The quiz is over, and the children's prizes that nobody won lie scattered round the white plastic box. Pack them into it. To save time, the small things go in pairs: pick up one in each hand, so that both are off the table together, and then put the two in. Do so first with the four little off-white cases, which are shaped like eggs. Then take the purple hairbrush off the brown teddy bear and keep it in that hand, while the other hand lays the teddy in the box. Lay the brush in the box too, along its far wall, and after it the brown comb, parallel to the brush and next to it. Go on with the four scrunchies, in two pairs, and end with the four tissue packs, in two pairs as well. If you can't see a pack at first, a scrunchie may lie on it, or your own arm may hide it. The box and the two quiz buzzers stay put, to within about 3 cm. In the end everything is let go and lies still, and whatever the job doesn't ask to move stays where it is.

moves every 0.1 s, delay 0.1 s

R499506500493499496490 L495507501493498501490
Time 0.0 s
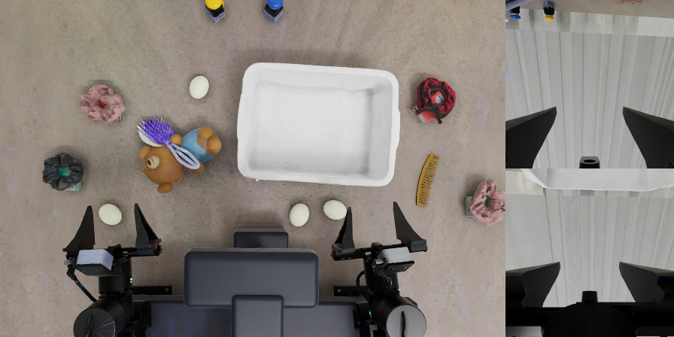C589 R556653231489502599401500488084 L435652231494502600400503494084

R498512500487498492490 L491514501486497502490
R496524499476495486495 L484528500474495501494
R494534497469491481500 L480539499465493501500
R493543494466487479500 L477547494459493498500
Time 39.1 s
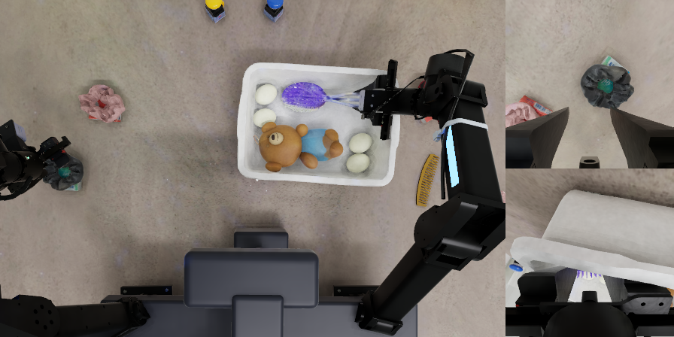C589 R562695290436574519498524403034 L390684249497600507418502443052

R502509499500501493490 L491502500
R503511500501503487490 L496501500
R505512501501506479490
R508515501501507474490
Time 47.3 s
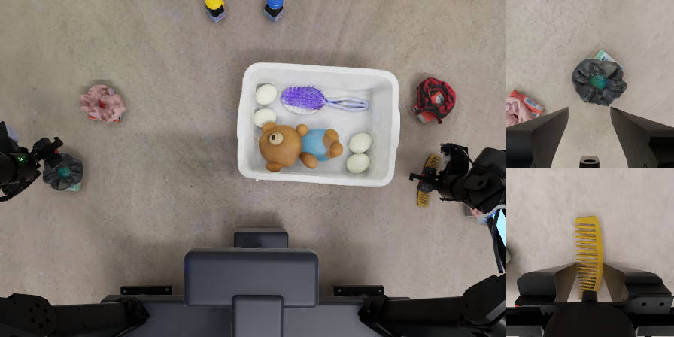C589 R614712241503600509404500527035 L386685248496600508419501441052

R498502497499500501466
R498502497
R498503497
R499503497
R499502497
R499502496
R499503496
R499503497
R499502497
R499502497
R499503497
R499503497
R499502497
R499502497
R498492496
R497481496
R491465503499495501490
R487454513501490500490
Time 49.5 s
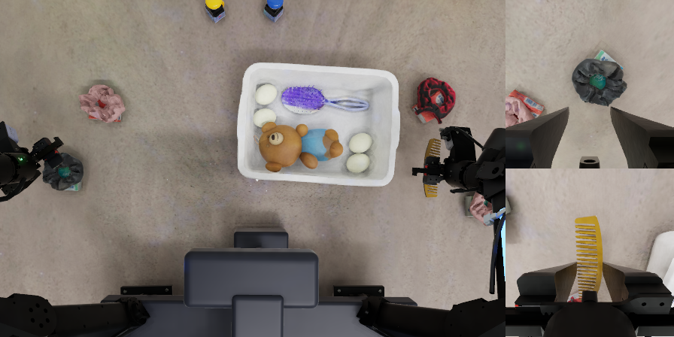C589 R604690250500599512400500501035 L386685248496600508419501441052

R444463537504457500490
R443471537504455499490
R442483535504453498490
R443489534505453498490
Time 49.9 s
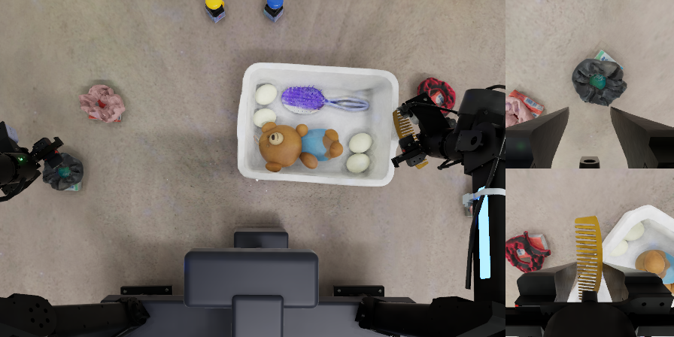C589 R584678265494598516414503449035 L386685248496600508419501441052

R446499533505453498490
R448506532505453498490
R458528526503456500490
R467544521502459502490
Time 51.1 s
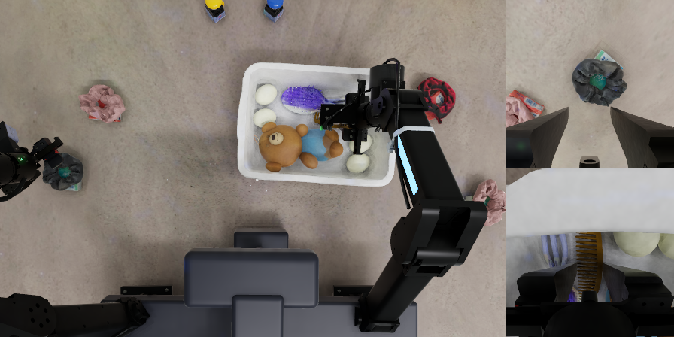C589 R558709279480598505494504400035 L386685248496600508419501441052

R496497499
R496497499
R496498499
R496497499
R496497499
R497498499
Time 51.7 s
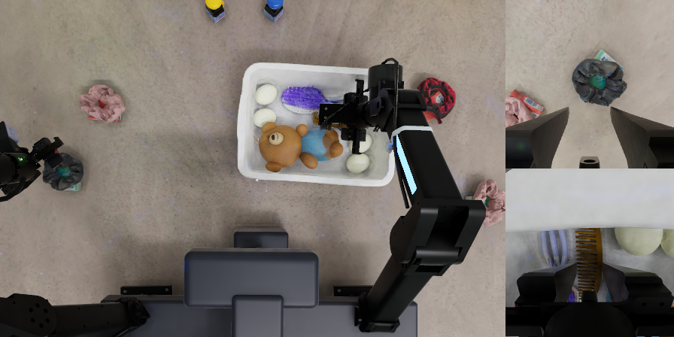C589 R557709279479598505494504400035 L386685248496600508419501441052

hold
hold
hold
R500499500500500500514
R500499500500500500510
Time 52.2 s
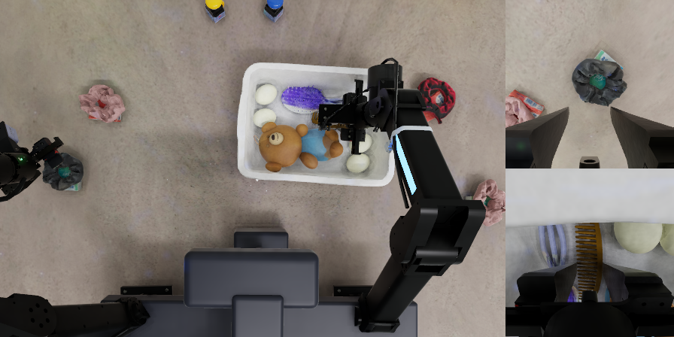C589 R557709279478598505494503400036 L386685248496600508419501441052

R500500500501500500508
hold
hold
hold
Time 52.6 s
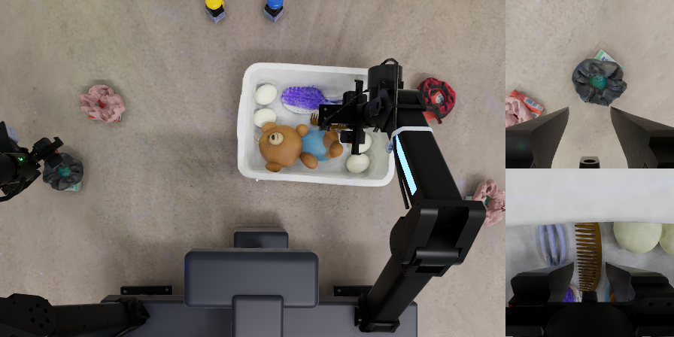C589 R557709279478597505494504400044 L386685248496600508419501441052

R502490499 L500502500
R504481498 L501504501
R511468499500499499500 L503507501
R517461500500498499500 L504508501499501500500
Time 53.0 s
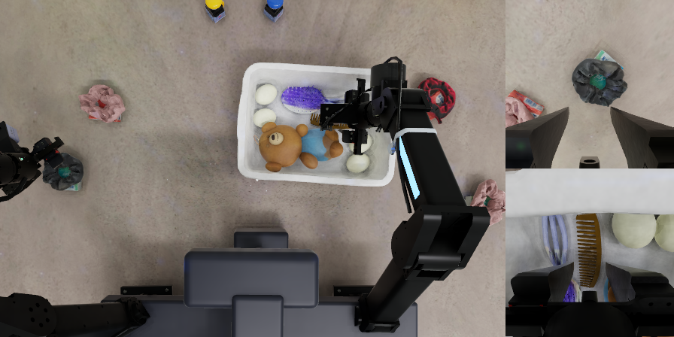C589 R558703279478597506495505400044 L387686249496600508419501442052

R529453499501495496500 L504510501
R537450498502492494500 L504511500498501500500
R550453498502487490500 L504513500
R558460499502483489500 L504513501498501499500
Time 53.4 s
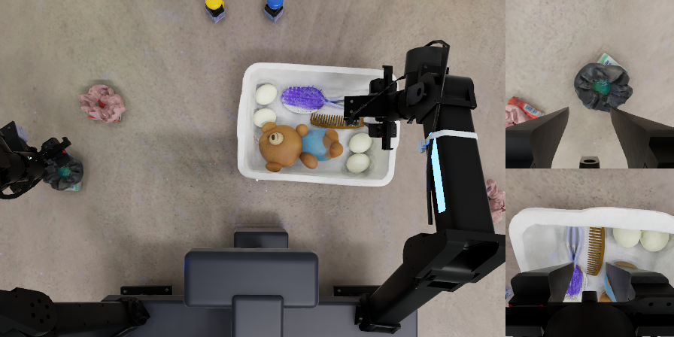C589 R568686281482598509502509400044 L388690249496600506418500443052

R567477499502480487500 L504514501
R571492499501478487500 L505514500499501499500
R572509501500476487500 L505514501
R571518502499475487500 L504515501499501500500
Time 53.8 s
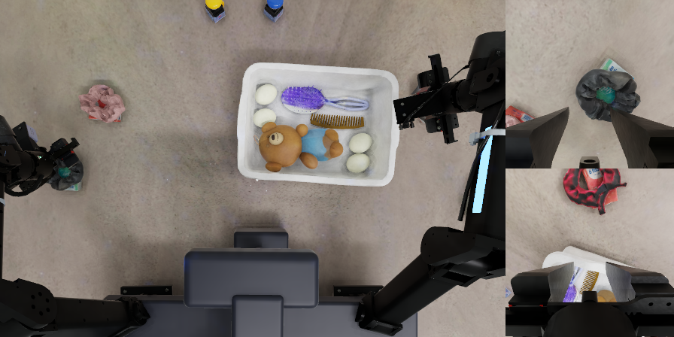C589 R596676285495599512531513406044 L390695249497600504417500444052

R563530502498477488500 L503515501
R556537502498480489500 L502514500499500500500
R539535504499485492500 L500512500
R527530504500489494500 L500510500
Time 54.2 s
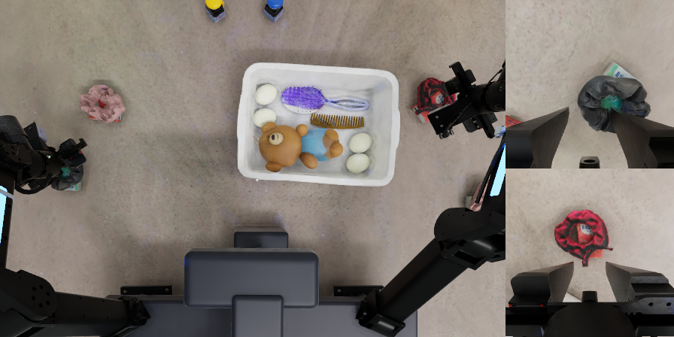C589 R617689286503599511554508416044 L391701249498600503417500445052

R513516502500494496500 L500505500
R507508500499498497500 L500502500
R504504498
R503503497
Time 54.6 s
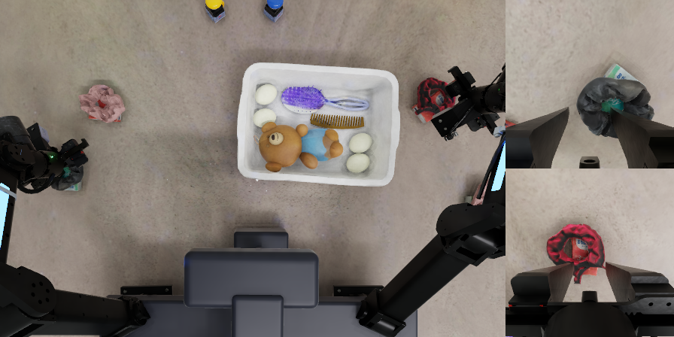C589 R620692288504599513559508420044 L391702249498600503417500445052

R503504498
R503504498
R502503498
R501501499
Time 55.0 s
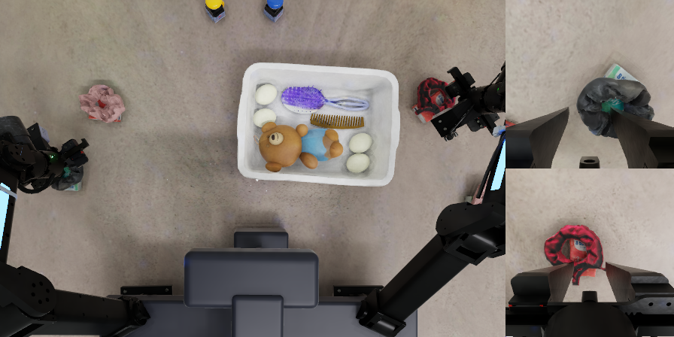C589 R620693287506599512559506419044 L391702249498600503417500444052

hold
hold
hold
hold
R503510500500499500510 L500503499
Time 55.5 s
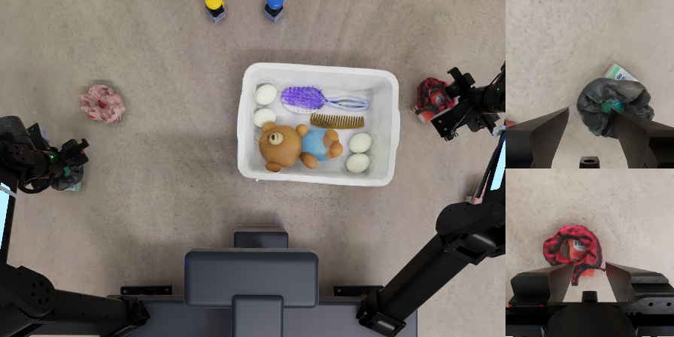C589 R620693287506599511559506419044 L391702249497600503417499444052

R507520502500498499510 L499505499
R507526502500498499505 L499506499499499500500
R505526502 L499506500
R503519502 L499504500
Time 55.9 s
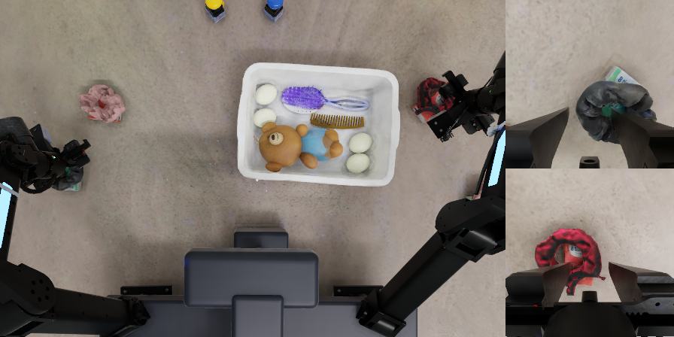C589 R622701287506599511560505420053 L391704249498600502417499444052

R502515502 L499503501
R501508502
R501504501
hold
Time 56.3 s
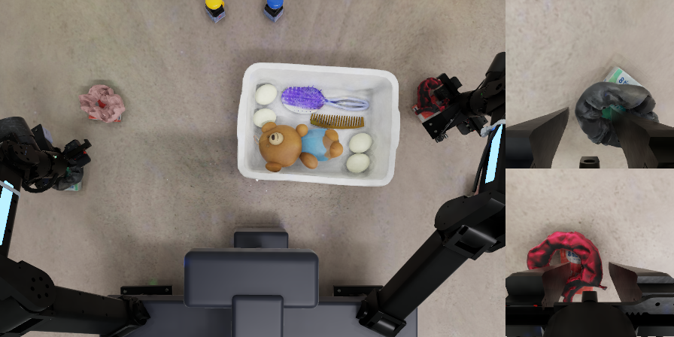C589 R622705288506599511560505420053 L391705249498600502417499444052

hold
hold
hold
hold
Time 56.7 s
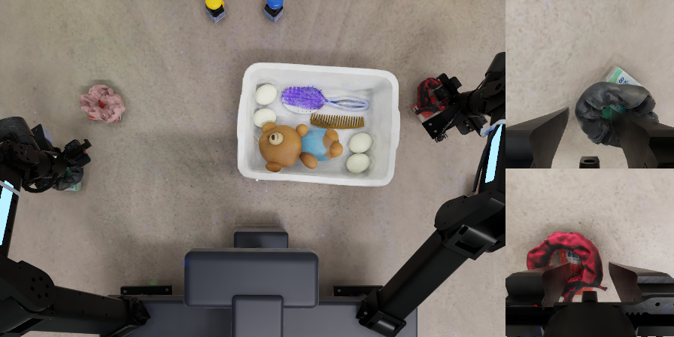C589 R622705288507599511560505420053 L391705249498600502417499444052

hold
hold
R500499500500500500460 L500500500500500500460
R500499500500500500460 L500500500500500500460
R500499500500500500461 L500500500500500500462
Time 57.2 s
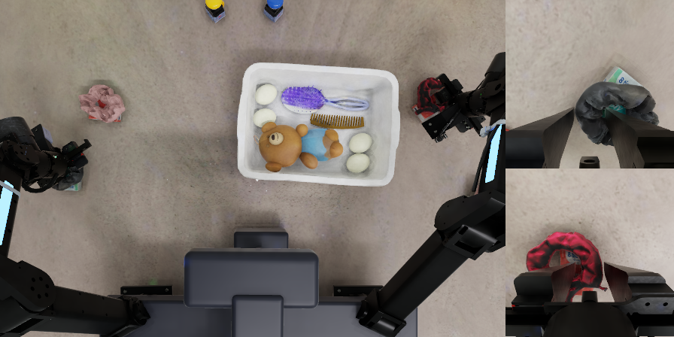C589 R622705288507599511560505420024 L391705249498600502417499444027

R500499500500500500477 L500500500500500500473
R500499500500500500482 L500500500500500500473
R500499500500500500482 L500500500500500500473
R500499500500500500482
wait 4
R500490500 L501490500
R500480499 L502479500500501500490
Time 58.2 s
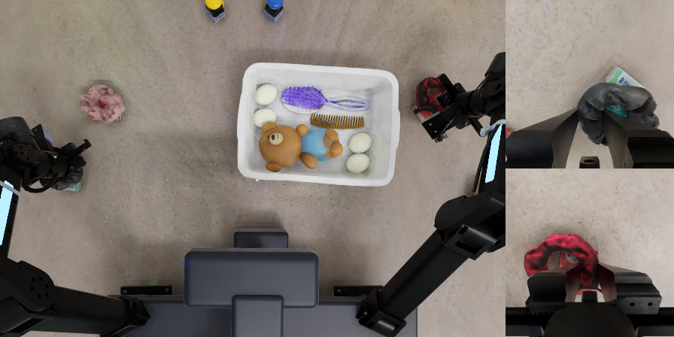C589 R622705288506599511560505420019 L391705249498600502417499444027

R494470497500501501490 L516469503499506499490
R488465496499502502490 L529465507497510497490
R478465495499504502490 L549466510496516495490
R470467494499505503490 L560468511495520493490
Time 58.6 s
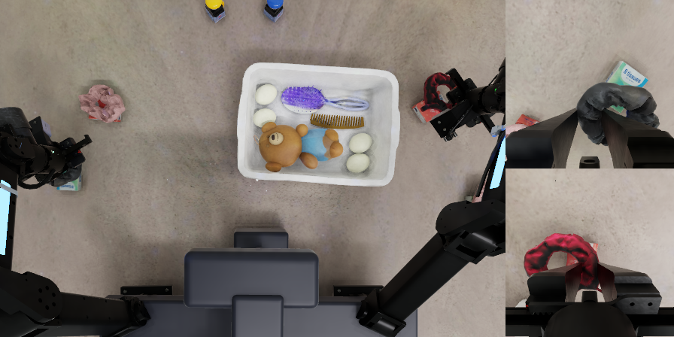C589 R619691287506599511559505419019 L399692252499600500412499453027

R467472495499505503490 L568470512496523493490
R467476494498505503490 L570473512497524493490
R465481494498505503490 L571476512498525493490
R464484494498505502490 L572477512499525493490
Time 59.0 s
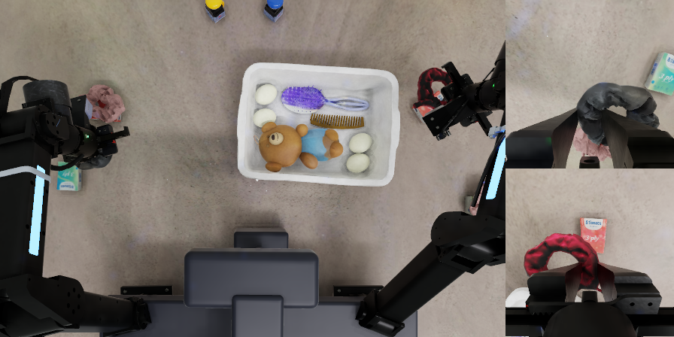C589 R609682285505599510555506417019 L422683259505600498403504477027

R464487494498504501490 L572481510500524493490
R465490494498504500490 L573483510501524493490
R466493494498504500490 L573485511502523493490
R466495495499503500490 L573486511504523494490
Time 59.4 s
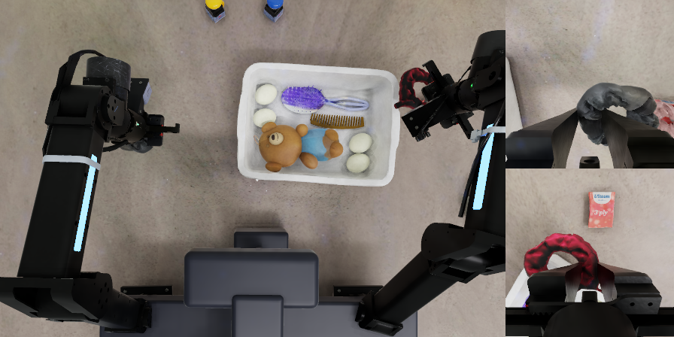C589 R594676283505600507552504415019 L452675266512599497402512513027

R465498495499503499490 L573488510505523494490
R465500496499503499490 L573489510507522494490
R466504497500504499490 L574493510508521494490
R467507496500505499490 L574496511509520494490
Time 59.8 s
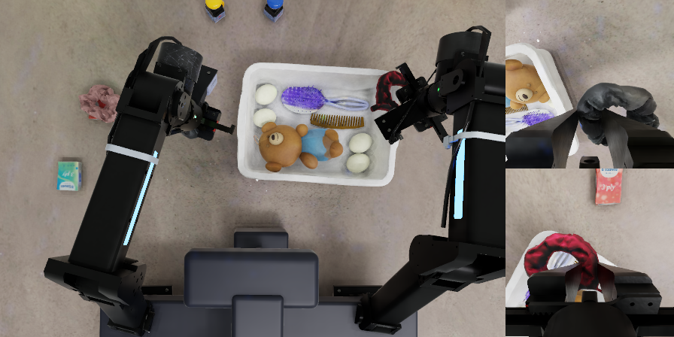C589 R580676280507600505550501414019 L480671272518598503410515541027

R469513497501507499490 L574503513510519494490
R469519498501509499490 L573508514511517495490
R476532501502513499490 L565522516509511496490
R482542502502517500490 L556534517507506497490
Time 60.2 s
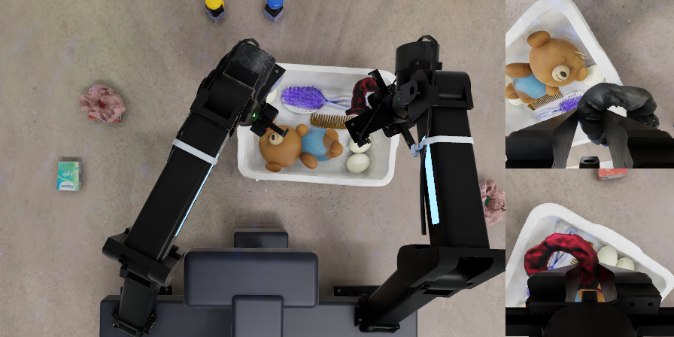C589 R569683278509600504542500409019 L508675278525596511422513561027

R491544504503517501490 L532544517502498500490
R496544506503515501490 L514547515499492502490
R499537506503510501490 L504539512499492502490
R499531506502506501490 L503532509500495502490
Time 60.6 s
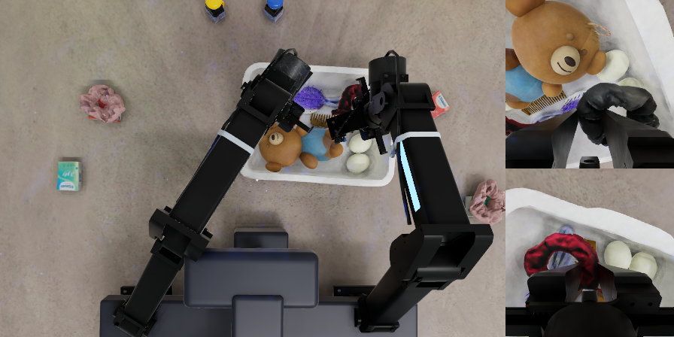C589 R567698278510599504527501404019 L516691282523597512420512558027

R499523504502503501490 L505521507
R499519503 L505517505
R499511502 L504508502
R499505502 L503503501
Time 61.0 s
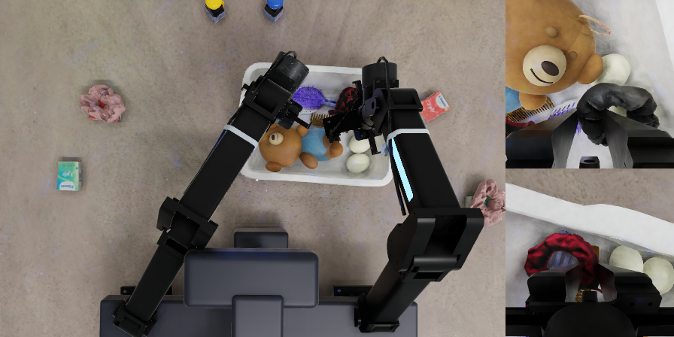C589 R567706279510599505524503403019 L516699285521597513417511555027

R499502501 L502501500
R499502500 L502500500
R499502500 L502499500
R499502500 L502499500
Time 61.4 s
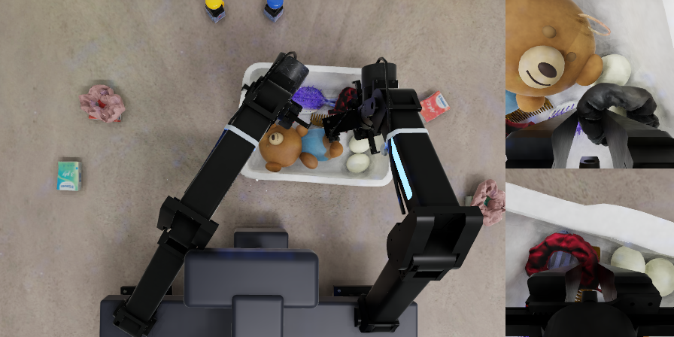C589 R567706279510599505524503403019 L516699285521597513417511555027

hold
hold
hold
hold
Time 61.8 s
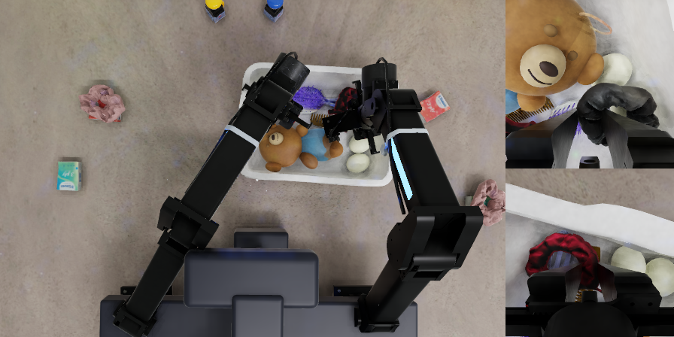C589 R567706279509599506523503403019 L517700285521597513417511555027

hold
R500500500499499500524 L501500500500500499522
R500500500500499500524 L501500500500500499522
R500500500500500500518 L501499500500500499518
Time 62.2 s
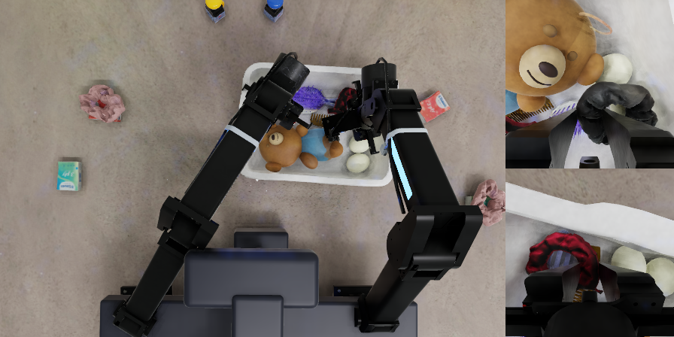C589 R567707278509600504523502403039 L517700285521597513417511555045

R500499503
hold
hold
hold
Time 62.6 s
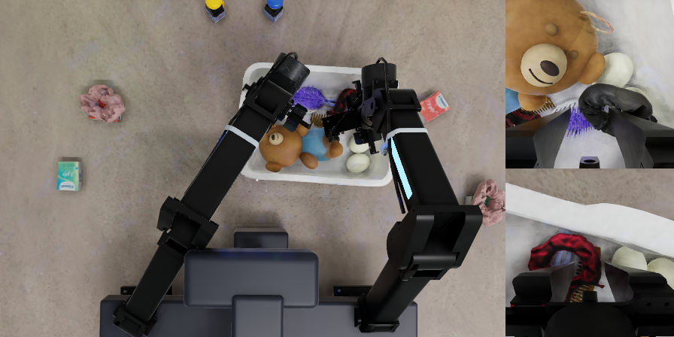C589 R567707279509599505523503403042 L517700285522597513417511555048

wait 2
R499489499 L497490499
R499479499 L495480498
R501466494500503501500 L487466498500498500500
R503458490500507502500 L480459498500496501500
R513453481499516503500 L463456501500489502500
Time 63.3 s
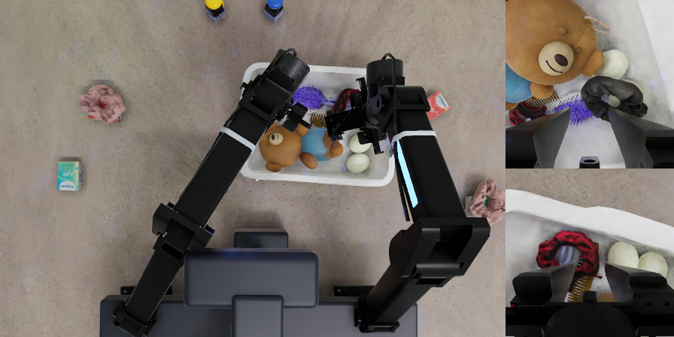C589 R568696278508600505520504402042 L514688284523596514417511554048

R520452474498524505500 L448458504499483504500
R532460467497531505500 L433470507497475506500
R538468464497534505500 L426481507495471507500
R545480463496537504500 L424492507495468507500
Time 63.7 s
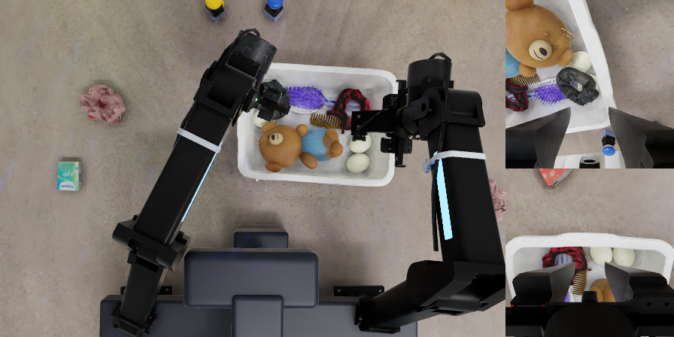C589 R579679268504600502485503401042 L492674286514597518405509528048

R549488462496539504500 L423497507496467506500
R552496462497540503500 L423502508498466506500
R553500463497540501500 L424505508499466506500
R553505464498540500500 L425510509501466506500
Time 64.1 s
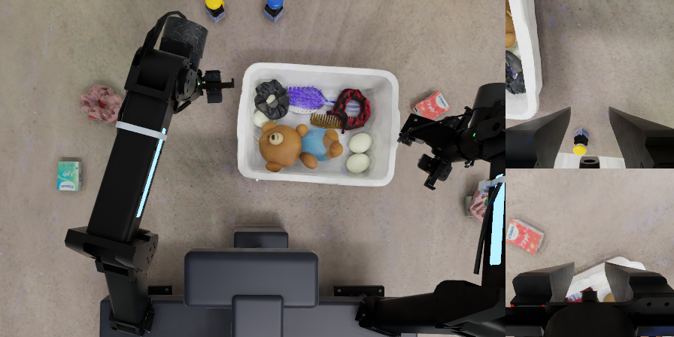C589 R597676255500600497444498417042 L466674288502599517401503490048

R554509464499540500500 L425512509502466506500
R556514464500539499500 L425516510504466506500
R557518466501539498500 L426519509506467506500
R553525468502536497500 L431525509507469505500
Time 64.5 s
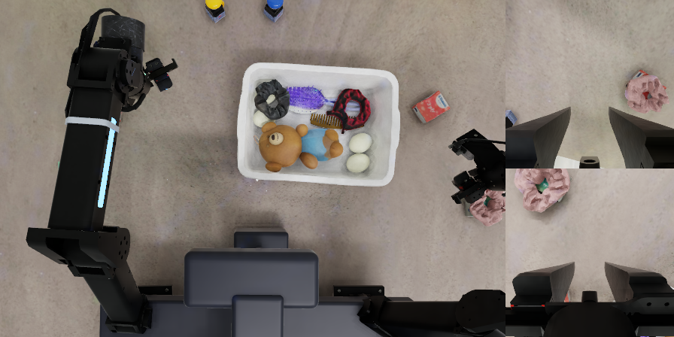C589 R621681239498600496408497462042 L435681291487598516417498445048

R551530470502534497500 L435528509508471505500
R539528479502525497500 L452527507507478504500
R528526486502518497500 L466526505504485504500
R513514495501509497500 L484515504502493503500
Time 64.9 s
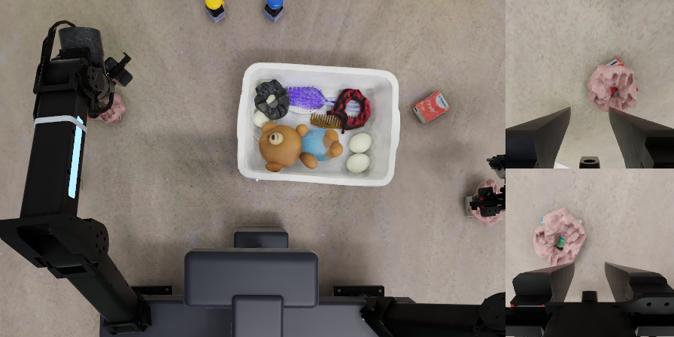C589 R635690230499600498400499493042 L417690292479596519435500424048

R506506500501504498500 L493507502501497502500
R503501501 L497502500
L497501499
L497500499
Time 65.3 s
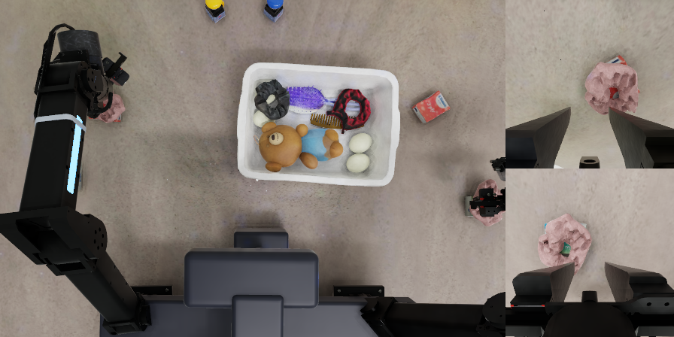C589 R637693230500600499400500498042 L415693293477595519438501421048

L497500499
L497500499
hold
hold
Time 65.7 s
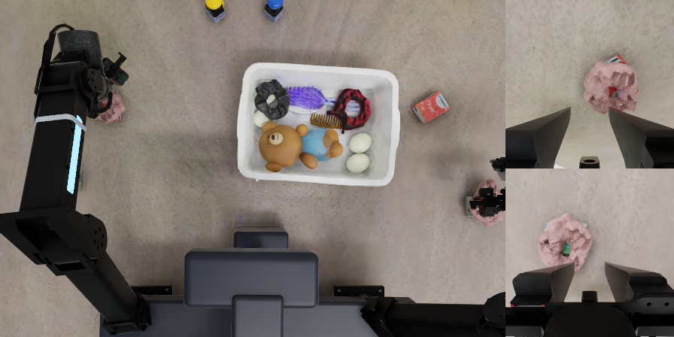C589 R637693230501600500400501499042 L414692293476595519439500421048

hold
hold
R504509497500502500508 L494510500500498501500
R509518495500505499508 L489520501501495501500
R509525495500505499505 L491527501501496500500
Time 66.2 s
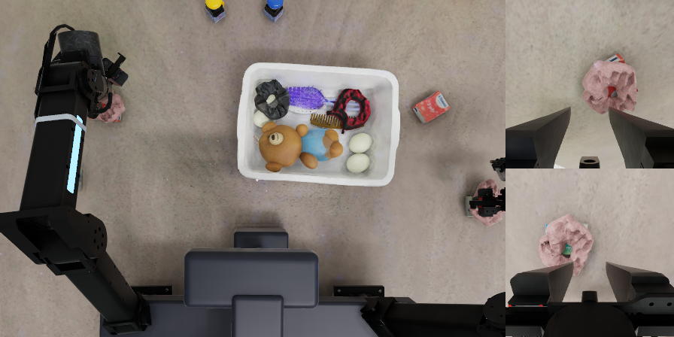C589 R639696229501600500400501501049 L413695293475595519440500420048

R506526498500503499500 L494527502501497500500
R503521501 L497520503
R502516501 L500516503
R501508501 L501508502
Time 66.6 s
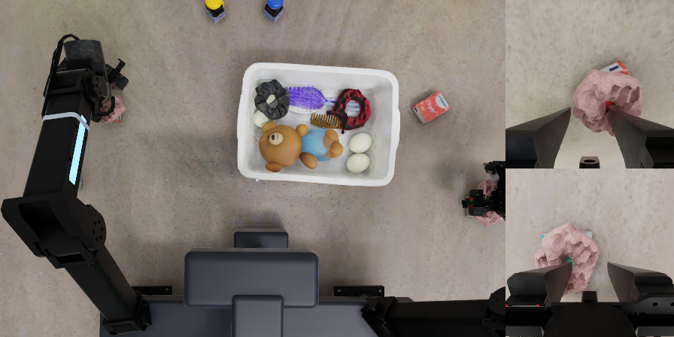C589 R640704228502600499400502504050 L410703293474595518443500418048

R501504501 L501503502
L502501501
L502501501
hold
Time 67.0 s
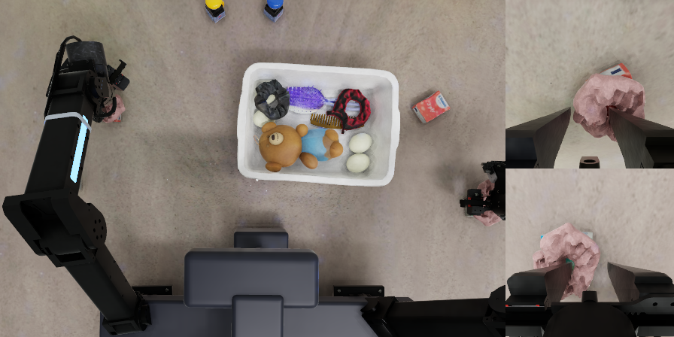C589 R640705228502600500400502504050 L410705293474595518443500418048

hold
hold
hold
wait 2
R500499500500500500460 L500500500500500500460
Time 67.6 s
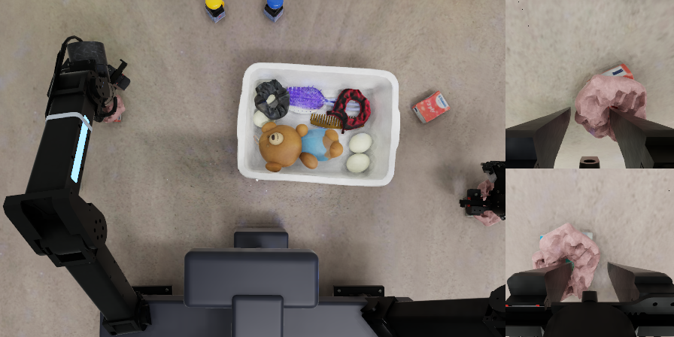C589 R640705228502600499400502504050 L411705293474595519443501418048

R500499500500500500460 L500500500500500500460
R499500500500500501464 L500500500500501500466
R499500500500500501480 L500500500500500500470
R499500500500500501480 L500500500500500500470
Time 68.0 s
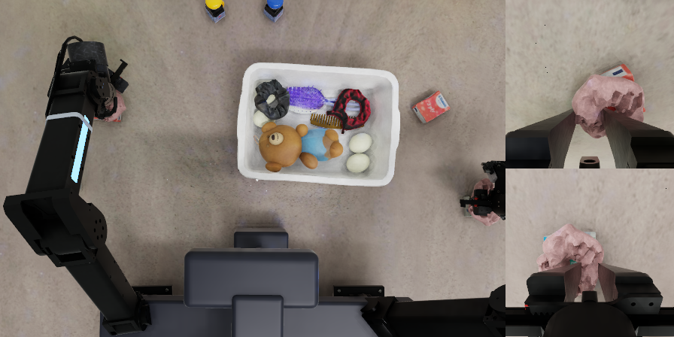C589 R640705228502600499400502504021 L411705293474595519443501418031

R499500500500500501480 L500500500500500500470
hold
hold
hold
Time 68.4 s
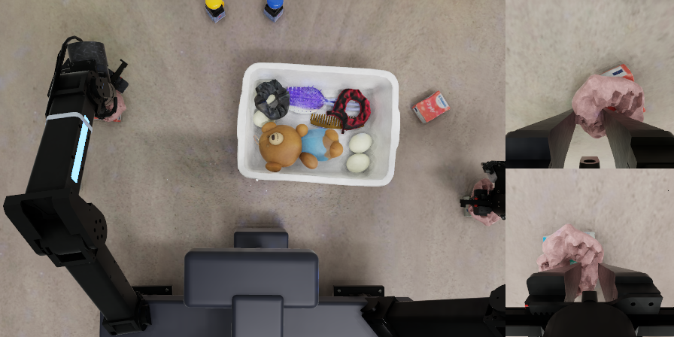C589 R640705228501600499400501504020 L411705293474595519443501418031

hold
R499490500 L501490499
R498479500 L501479499500501500490
R489468505500493501490 L514468498498507499490
R480463510499488502490 L527462498496513498490
R464464515498479504490 L548463495494523496490
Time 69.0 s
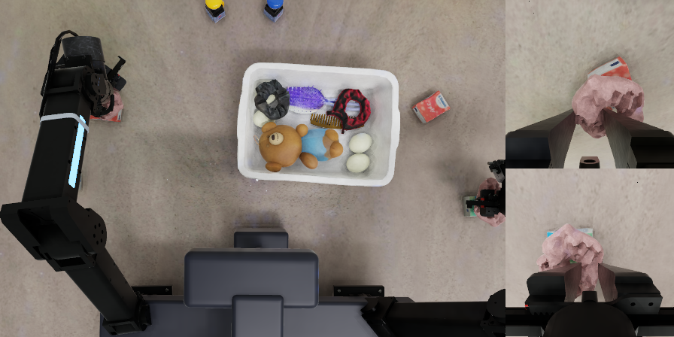C589 R637695230500600499400500498020 L415695293476595519437500422031

R454467518498473506490 L561466491492530495490
R448470520498469507490 L569470490492534494490
R446473521499467507490 L572473489493536494490
R445477520500466507490 L573477488495538493490
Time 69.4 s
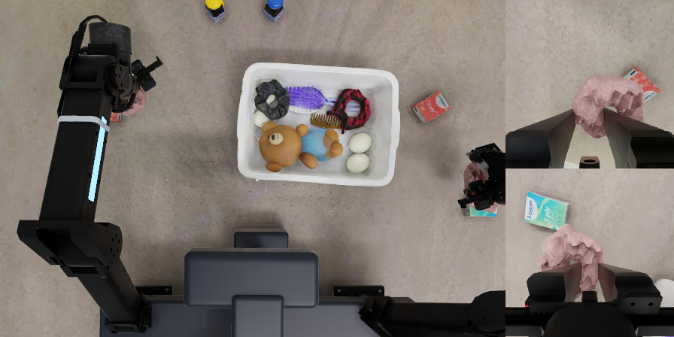C589 R619684238494600496408493462020 L439683292489598518412499453030

R446479520501466507490 L573479488497538493490
R446482519502466506490 L573482489499538493490
R446484519502466506490 L574484489501538492490
R447487519503466506490 L576489488502539492490
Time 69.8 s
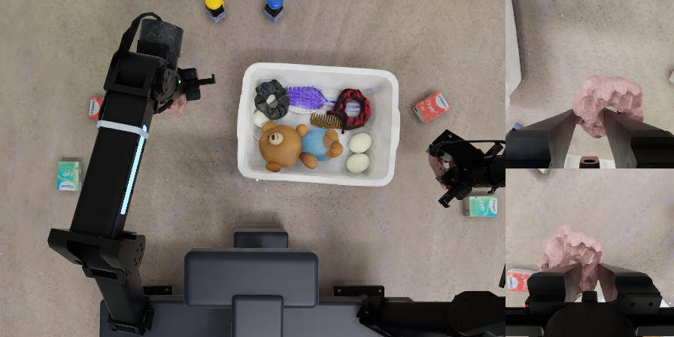C589 R599677246488599493433487427020 L467676289506598519400507500030

R448490518504467506490 L576493488503539491490
R449494517505468507490 L576498488505538491490
R450497517505469507490 L576500489506536490490
R454503516505473507490 L576506492507534488490
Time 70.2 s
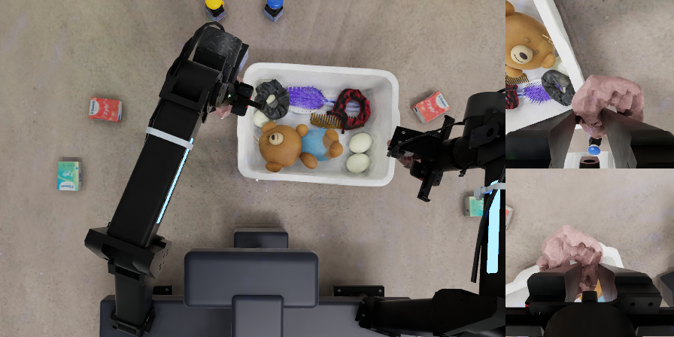C589 R580675253483598493469488406020 L496675286524595517412514546030

R457509514504476506490 L576512492507532486490
R466519512503484506490 L572522494506528486490
R472527510501490506490 L568528496506525485490
R485534506498498505490 L556532498504518487490
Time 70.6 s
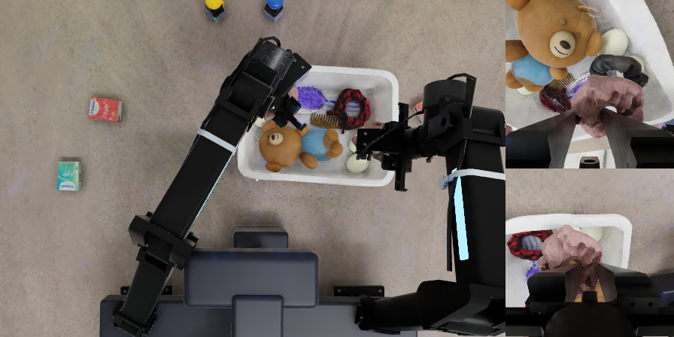C589 R566681257477597492491489401020 L522684284544589512437521575030

R493537504497503505490 L546531500504513489490
R497534501498504503490 L533525502503508492490
R497529499499504502490 L526521501502505493490
R496521499 L517515501501503495490
